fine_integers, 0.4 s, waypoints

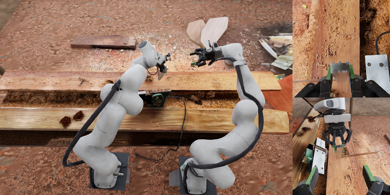R 729 -254 311, -3 93 -36, 100 4 1, 85. L 718 -79 183, 8 -53 -85, -99 -16 1, 29. Camera -125 41 1246, 48 1 -88, 6 -100 1
72913,-25388,31062,-14392,-15099,-9981,8545,71751,-7929,18286,20721,-17514,5910,2932

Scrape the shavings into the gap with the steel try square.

72621,-26599,30470,-14252,-15067,-9917,8528,71539,-7804,18621,20671,-17536,5926,5
